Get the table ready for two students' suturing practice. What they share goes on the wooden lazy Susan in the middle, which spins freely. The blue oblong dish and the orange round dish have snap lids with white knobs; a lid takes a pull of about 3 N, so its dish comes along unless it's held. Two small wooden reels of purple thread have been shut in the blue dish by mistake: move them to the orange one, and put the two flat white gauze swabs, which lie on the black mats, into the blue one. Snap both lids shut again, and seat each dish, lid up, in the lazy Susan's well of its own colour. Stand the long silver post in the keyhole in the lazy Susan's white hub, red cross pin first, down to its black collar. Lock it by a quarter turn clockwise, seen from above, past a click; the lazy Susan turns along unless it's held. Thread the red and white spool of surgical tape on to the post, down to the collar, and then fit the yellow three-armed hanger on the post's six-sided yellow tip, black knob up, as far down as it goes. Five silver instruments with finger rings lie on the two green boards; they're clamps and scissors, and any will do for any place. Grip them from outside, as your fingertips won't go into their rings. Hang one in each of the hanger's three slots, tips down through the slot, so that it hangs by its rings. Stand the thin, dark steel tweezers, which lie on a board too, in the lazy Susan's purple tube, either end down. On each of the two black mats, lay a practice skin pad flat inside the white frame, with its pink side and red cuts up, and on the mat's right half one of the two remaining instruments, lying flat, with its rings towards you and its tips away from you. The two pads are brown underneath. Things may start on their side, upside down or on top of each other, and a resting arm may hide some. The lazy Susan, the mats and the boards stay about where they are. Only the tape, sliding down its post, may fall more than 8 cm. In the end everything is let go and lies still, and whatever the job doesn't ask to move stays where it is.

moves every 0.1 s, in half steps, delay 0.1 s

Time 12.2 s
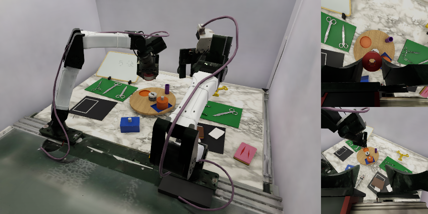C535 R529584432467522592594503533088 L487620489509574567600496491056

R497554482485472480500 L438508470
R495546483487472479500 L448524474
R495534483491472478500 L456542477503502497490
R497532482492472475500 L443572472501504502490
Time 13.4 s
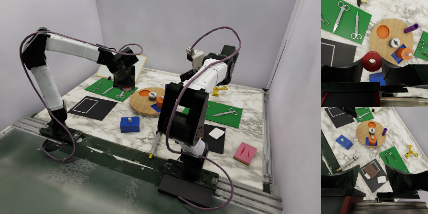C535 R533608430451554569576488564088 L459632477512571569599491491056

R502532488487478479500 L471586482498504505490
R503534486488476477500 L472588484499504507490
R504542488486472476500 L464600480498504510490
R502530488488478481500 L469582483498504510490
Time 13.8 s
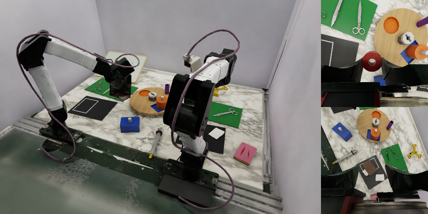C535 R534615429450563560568485572088 L454643475511572569599493491056

R503542486483474479500 L474580485496502510490
R503556481479470476500 L477580486496502510490
R503572481475464471500 L477582486496502512490
R506580478472462468500 L474586485494502516490
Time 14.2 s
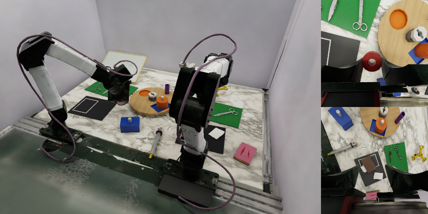C535 R535622429450572548557485581088 L451650474510572569599494491056

R509582481473460466500 L479572487495502513490
R512586482474460463500 L485564489496502510490
R511588480472462464500 L481560486496502510490
R511582480475464467500 L477560486495502513490
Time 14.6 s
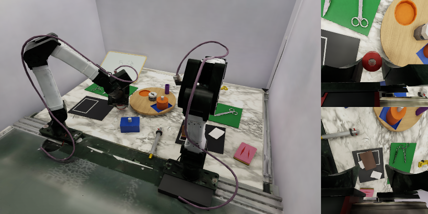C535 R536634428455585529538489592088 L451655474509573568600496491056

R510560483482472473500 L476556484495502513490
R506550482483476479500 L476550484495502513490
R501540482485480485500 L476548484495502513490
R496538480485482489500 L474548485495502513490
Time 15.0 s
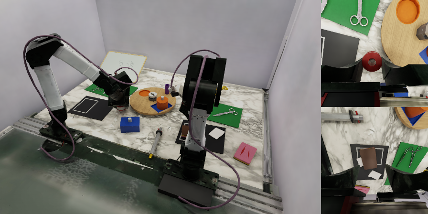C535 R537643427463592516523493597088 L451657474509573568600496491056

R495536478484486492500 L473548483495502513490
R495528478486488493500 L473548483493504514490
R493524479487490495500 L476544484492502512490
R493522477486492497500 L479542485494502511490
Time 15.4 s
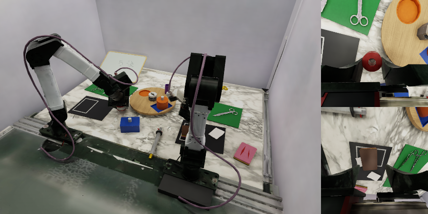C535 R537648427467594510517496599088 L450657474509572568600496491056

R490522476486492497500 L479540485493502509490
R491518478487494499500 L479540485493502509490
R492508480489496500500 L479540485493502509490
R494500481492498501500 L479540485492502512490
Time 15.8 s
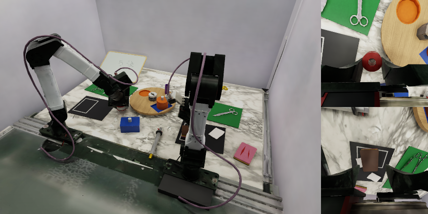C535 R537650427468595506514498599088 L451657474509572568600496491056

R494498481493498503500 L478540483492502512525
R494498481493498503500 L479538485493502509525
R494498481494498502500 L484528487494502507524
R494498481492500501500 L494514492
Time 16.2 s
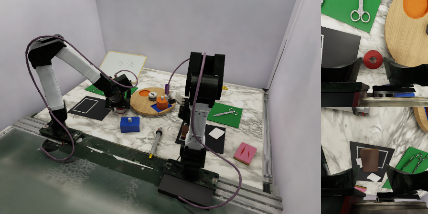C535 R537650427468595506513498599088 L449660473507573568600499491078

R494498481492500501500 L494512492495502504500
R494498481492500501500 L494512492495502504500
R495498483494500502500 L494512492494502502500
R497498488 L494512492494502502500
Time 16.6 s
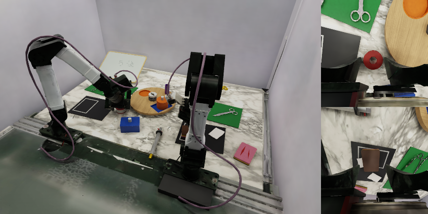C535 R536650426468595504513500599088 L449660473507573568600499491079

R497498493 L494512492494502502500
R498498496 L494512492494502502500
L494512492494500502500
L494512492494500502500
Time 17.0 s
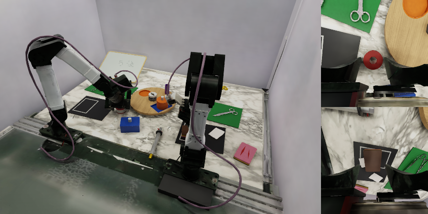C535 R536650424467594503513502599088 L449661473507573568600500490079

L494512492494500502500
L494512492494500502500
L494512492494500502500
L494512492494500502500
L494512492
L494512492
L494512492494500502500
L494512492
L494512492
L494512492494500502500
R499512513504502498500 L488510486493500505500
R497522525508504499500 L482510482492498508500
R492538523508504499500 L476500473493496509500
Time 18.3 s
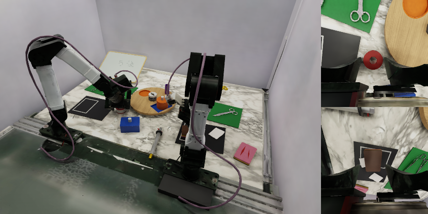C535 R536650424467594503513501599088 L449661473507573568600500490079

R486550519504504498500 L472490464492496512500
R484552509 L476472458493498509500
R485548506496504500500 L480458458494500507500
R490536506 L487452469496502506500
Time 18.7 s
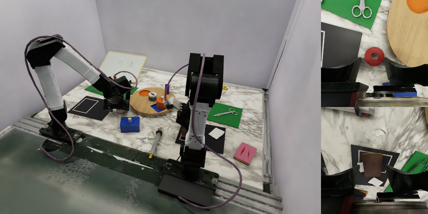C535 R534656424468595504512500599088 L446660469504575566600502491080

R493524509 L502446484501500497500
R496520506 L517442495503500492500
R497516503498504501500 L528438499505500487500
R496514502 L536436502506500484500
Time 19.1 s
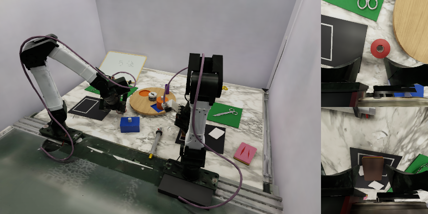C535 R533659424468595504512500599088 L443658465501577564599507490080

R497512503 L532444504507500486500
R498508505 L531446507507500486500
R499502507 L531444507507500486500
R500502506 L529450507505500487500
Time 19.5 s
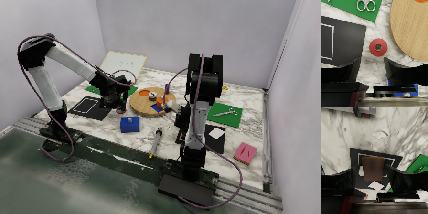C535 R533660424468595504512500599088 L444656465502577564599506489080

R499502507 L529456507505500487500
R499502507 L527460508505500487500
R499502507 L526462506505500487500
R499502507 L525462509506498489500
R499502507 L525462509506498489500
R499502507 L525462509506498489500
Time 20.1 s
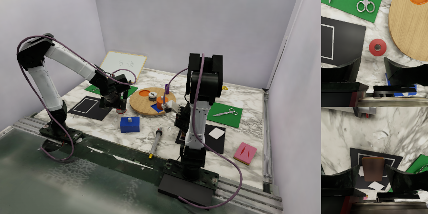C535 R533660424467595503512501599088 L444655465503577564599506489080

R499498509 L525462509506500489500
R500496511 L523466508504500490500
R499496509 L515474505505500491500
R500498504 L506486504
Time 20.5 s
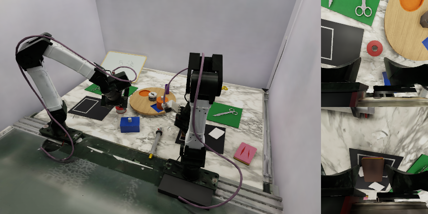C535 R533660425467595503514502599088 L447652465506576565599501490080

hold
hold
hold
hold
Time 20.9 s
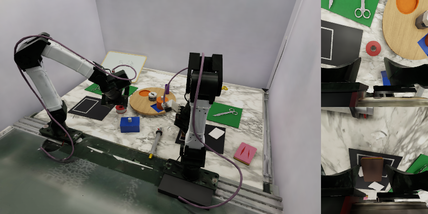C535 R533660425467595503514502599088 L448651465507575566599500489080

R500500500502500499460
R500500500502500499460
R500500500502500499460
R500500500500500500460
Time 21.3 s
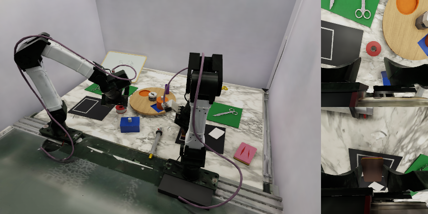C535 R533660425467594503514501599066 L447650466507575566599500490080

R500500500500500500460
R500500500500500500460
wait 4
R495490493497502503490 L488506492494498502500
R490478487494504507490 L478510483488496503500
R473458498497508514490 L466508475484496502500
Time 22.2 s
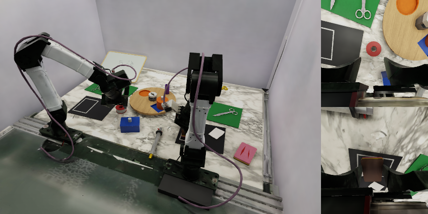C535 R533660425467594503514502599066 L447650466506575566599501490080

R458440509500512522490 L459506469480494500500
R447426529510516528490 L459504465479496496500
R441420540515518531490 L458508466479496496500
R443426539513518531490 L455516465478496498500
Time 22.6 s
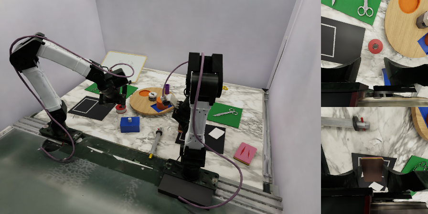C535 R528654428460591507518500598066 L445648464507577563600498491080

R441430546516516532490 L456520466477496501508
R439432551516516534490 L460520467475496502508
R438432558521516535490 L461518469477496501506
R434426566524516536490 L463518468476496499500
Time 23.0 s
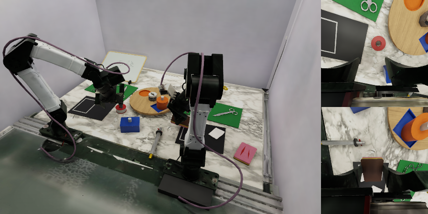C535 R520646433449584515526498597066 L442648462508580559600495493087

R433420573528516536490 L465518467476496499500
R436418574529516538490 L466518466476496499500
R430420572528518540490 L468518464474498500500
R424418568528518542490 L469518461471498499500
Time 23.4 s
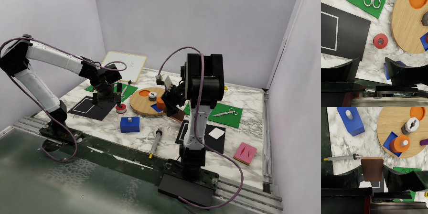C535 R511640441439575525533496594066 L440647460509583554600492496087

R428424562526516541490 L469516463471498499500
R427426559526516541490 L472512460468498496500
R430430555524518542490 L475508456464500496500
R437436552522516536490 L479504459465502493500
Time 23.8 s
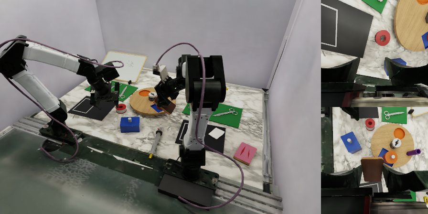C535 R501632448430561537542494591066 L437646458510588547599489499087

R436432559523518540490 L480498456459500491500
R435428568526522541490 L482492456458500487500
R446436562524520538490 L487490458460500488500
R443432565527522539490 L492484460458500483500
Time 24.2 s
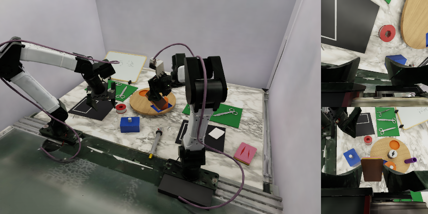C535 R491627454424547545550497587066 L434646455512593535599486505087

R445430571531524539490 L496478465455498480500
R456440566529524533490 L498478468460498482500
R452436566532522536490 L500476468457498481500
R450424568538524538490 L503476466453498481500
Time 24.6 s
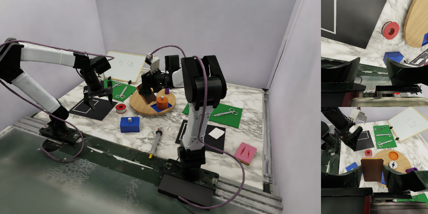C535 R481622459421531552555500584066 L431644454516596521597481514087

R457426563537522537490 L504480468456498482500
R449432560534520536490 L506478474450494480500
R447436559532518534490 L511474469447494477500
R454450552527518528490 L516466476443490472500
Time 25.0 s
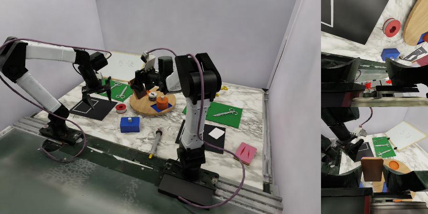C535 R471618465419516557558502581066 L431642454521598506595478524087

R466456542523514523490 L519462479440488471500
R491448536522514517490 L526458478439488469500
R507440532523514514490 L530456479439488467500
R510440530522514510490 L536452483438486465500
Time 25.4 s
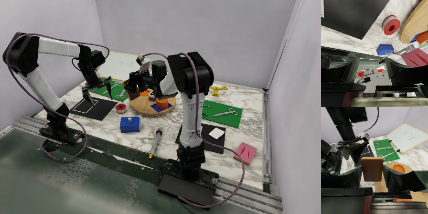C535 R465621467419511558559505581066 L432639456530594487590476538087

R512444528521512509490 L538450488438484465500
R511448526520512507490 L544448492437484463500
R511448526520512507490 L547446498437482463500
R511448526520512507490 L550446501438482465500
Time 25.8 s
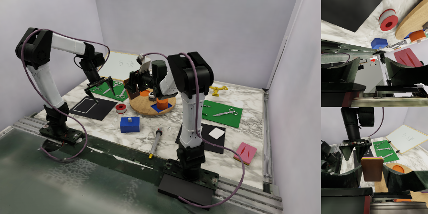C535 R465620467420510559559505580066 L436636458541585468583479551087

R510450524518510508490 L552446504440480466500
R506454519516508506490 L553446508443480467500
R504464514513504505490 L553444513444478469500
R502478506508502503490 L555446512445480473500
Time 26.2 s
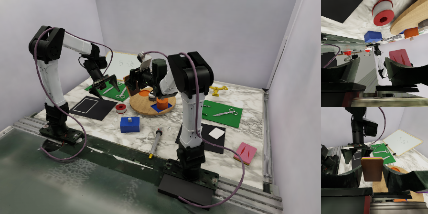C535 R465616470422505562563502578066 L442634461552572454578483561087

R503490501 L557448511448482474500
L554450510451482477500
L552450511452482479500
L550450512455482480500
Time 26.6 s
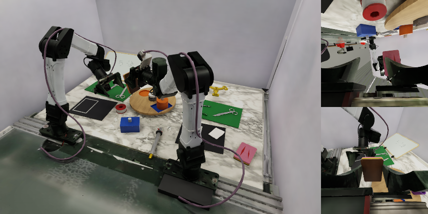C535 R465614471422502563563500578066 L447632465559560447573488567087

L552452511457484481500
L550452512458484483500
L551454513458484483500
L549456514461484484500
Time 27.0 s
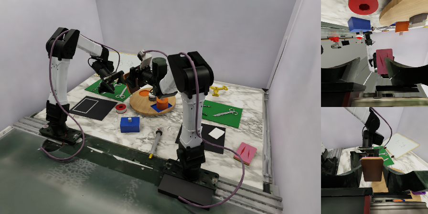C535 R465614471422502563563500578066 L453630468564552443570491571087

R499502498 L547458513462484486500
R499504498 L541460511467486488500
R499506498 L538462508469488489500
R499506498 L534466508472490490500
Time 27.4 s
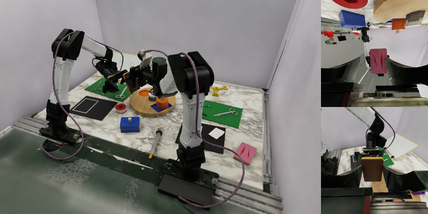C535 R465613471422501563563500578066 L458629471567545441568494573087

R499506498 L531468507472490490500
R499506498 L528470506475490491500
R499504498 L528470504475490491500
L527470502475490491500
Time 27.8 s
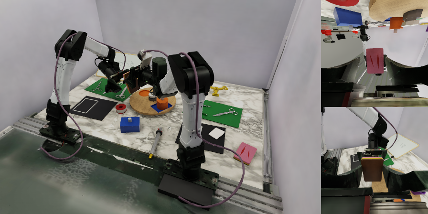C535 R466613471422502563563500578066 L461629473567543440568495573087

L522472502479490491500
L514474498479490491500
L512474497482492492500
L512474497481492491500
